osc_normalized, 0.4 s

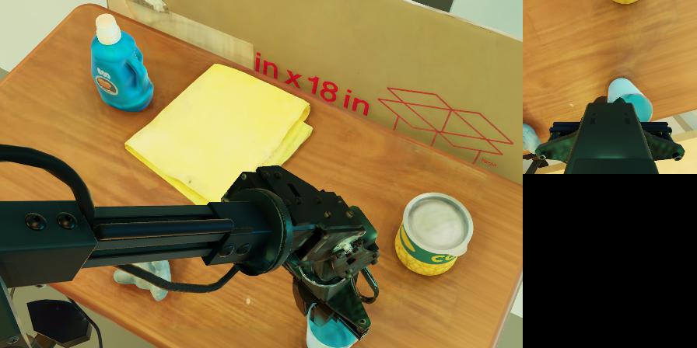R 232 -130 59, 2 -2 -100, -31 -95 1, 6. Camera 31 -184 600, 46 25 -85, 48 -88 0

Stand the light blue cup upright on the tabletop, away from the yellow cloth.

[-0.006, 0.000, -0.012, 0.010, 0.004, 0.002, -0.21]
